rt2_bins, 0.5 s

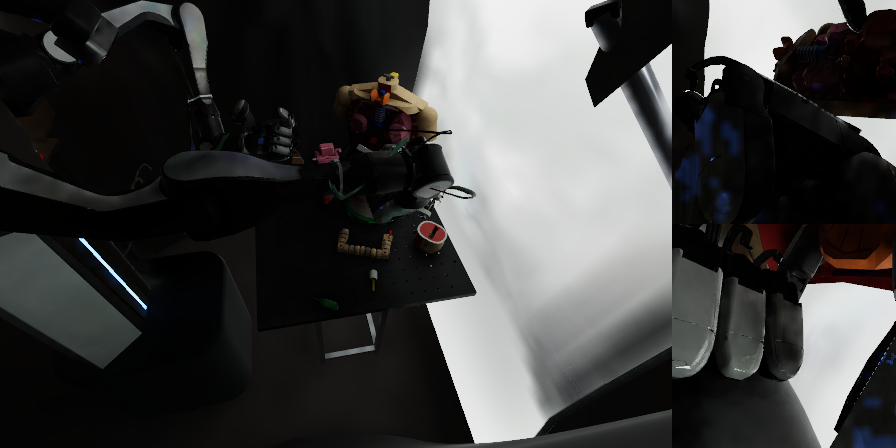R 573 -49 180, 59 81 -2, 5 -1 100, 39, tips 51 111 75, 54 47 80, 28 80 14, 41 79 -2, 54 79 -14. L 342 71 262, 13 -3 99, 94 -33 -13, 52, tips 37 -114 76, 38 -35 79, 23 -73 15, 37 -72 0, 52 -72 -12. Camera 352 -564 630, 14 64 -76, 97 -23 -2

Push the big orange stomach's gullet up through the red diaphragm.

0 128 128 128 127 128 128 194 128 128 128 128 128 128 128 128 128 128 128 128 128 128 128 128 128 128 128 128 128 108 128 128 128 128 128 128 128 128 128 128 128 128 128 128 128
